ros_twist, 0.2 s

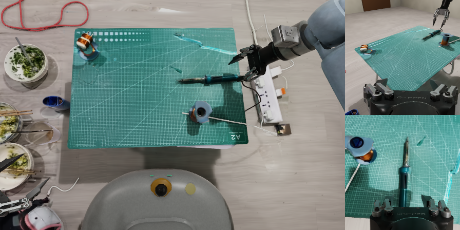R 526 -243 352, -5 42 -91, 99 13 1, 60. L 234 320 444, 64 -58 -50, -67 -74 -1, 90. Camera 293 7 989, 13 -7 -99, -1 -100 7

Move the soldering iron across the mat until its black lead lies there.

right_twist: {linear: {x: -0.002, y: 0.002, z: -0.001}, angular: {x: 0.00, y: 0.00, z: 0.00}}
right_gripper: {position: 0.060}
left_twist: {linear: {x: 0.000, y: 0.002, z: 0.002}, angular: {x: 0.01, y: -0.02, z: -0.02}}
left_gripper: {position: 0.090}
